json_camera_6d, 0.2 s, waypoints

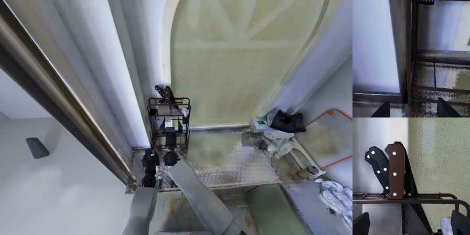R -26 11 687, 0 -92 40, 100 0 0, 72. L -164 227 824, -13 -52 85, 99 -9 10, 41. Base. Camera 938, 0 -69 -72
{"right": {"position": [-0.026, 0.011, 0.687], "rotation": [0.001, -0.400, -0.916, 1.000, 0.001, 0.000], "gripper": 0.072}, "left": {"position": [-0.164, 0.227, 0.824], "rotation": [-0.029, -0.852, -0.523, 0.991, -0.093, 0.096], "gripper": 0.041}, "base": [0.000, 0.000, 0.000]}

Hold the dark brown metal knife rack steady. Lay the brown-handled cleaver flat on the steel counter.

{"right": {"position": [-0.027, 0.011, 0.687], "rotation": [0.000, -0.402, -0.916, 1.000, -0.001, 0.001], "gripper": 0.071}, "left": {"position": [-0.164, 0.227, 0.824], "rotation": [-0.029, -0.852, -0.524, 0.991, -0.093, 0.096], "gripper": 0.041}, "base": [0.010, -0.003, 0.007]}
